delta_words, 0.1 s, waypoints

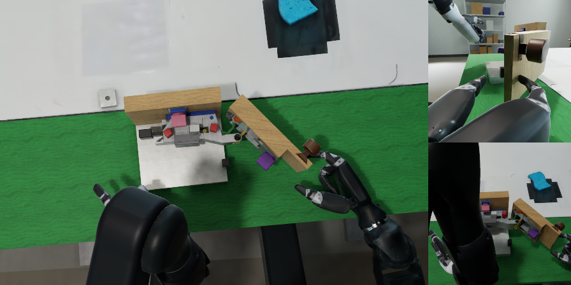R 165 1134 87, -99 -3 12, 12 -1 99, 46, tips 6 90 174, 8 154 188, -6 94 121, -25 98 124, -43 98 120. L -201 1061 54, -72 -20 66, -22 97 6, 61, tips 4 105 165, 4 186 166, 14 113 108, 34 116 106, 51 119 104. Camera 1218, 0 99 13, 100 0 0

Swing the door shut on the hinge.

R left 18 near 14 ccw 1 open 7t500501500i500500500l500500500 L right 0 tipaway 0 close 1t500501500i500500500
